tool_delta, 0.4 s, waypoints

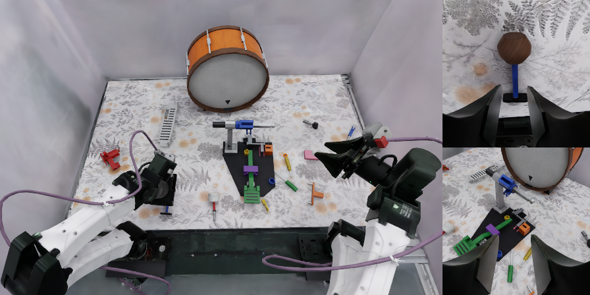R 263 573 331, -68 8 73, 73 0 68, 39. L -205 803 278, 3 93 38, 99 1 -10, 32. Camera 853, -2 86 51, 100 2 0

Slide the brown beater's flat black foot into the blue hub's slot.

R500500500500500500499 L500501528499499500499
